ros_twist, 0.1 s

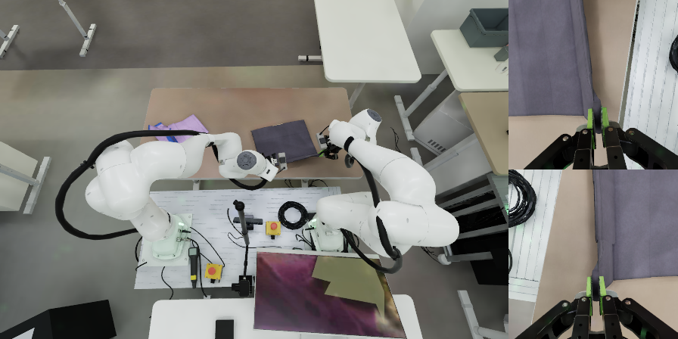R 314 -381 79, 1 36 -93, 97 22 10, 11. L 245 -102 79, 32 -28 -90, -94 -21 -27, 12. Camera -240 -25 1150, 41 -1 -91, -3 -100 0

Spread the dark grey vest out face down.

right_twist: {linear: {x: 0.076, y: 0.021, z: 0.116}, angular: {x: -0.05, y: 0.12, z: 0.03}}
right_gripper: {position: 0.000}
left_twist: {linear: {x: 0.103, y: 0.020, z: 0.123}, angular: {x: -0.12, y: 0.37, z: 0.00}}
left_gripper: {position: 0.000}
